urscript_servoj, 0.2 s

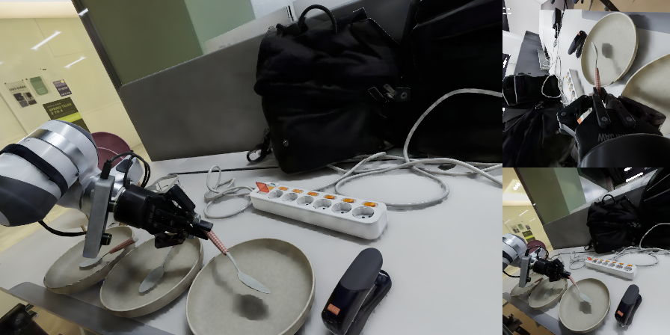R joints 63 40 -33 -139 -54 140 59, 408 11 84, 22 -80 -55, -33 47 -82, 15. Camera 104 -325 356, 78 49 -38, 41 -87 -29
servoj([1.1069, 0.7008, -0.5722, -2.4203, -0.9393, 2.4452, 1.0321])
rq_move(213)

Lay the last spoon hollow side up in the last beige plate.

servoj([1.0874, 0.7578, -0.5524, -2.3903, -0.9422, 2.4707, 1.0534])
rq_move(254)
